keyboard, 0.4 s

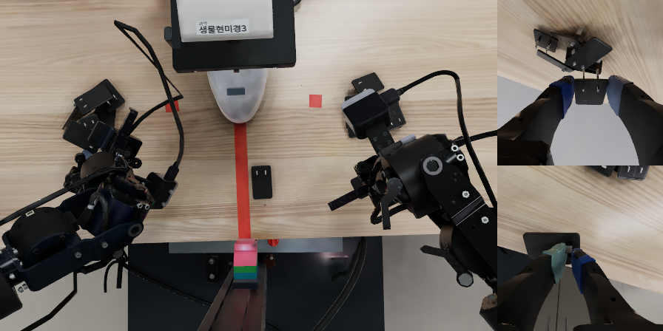R 156 627 22, 7 100 2, 89 -7 45, 5. L -236 651 66, -42 80 43, -51 18 -84, 29. Camera 714, -3 100 5, 100 3 0

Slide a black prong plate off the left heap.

R> a69 f20 w4 k1 q35 j2 x4 L> a63 f5 s31 k16 e9 l13 x5
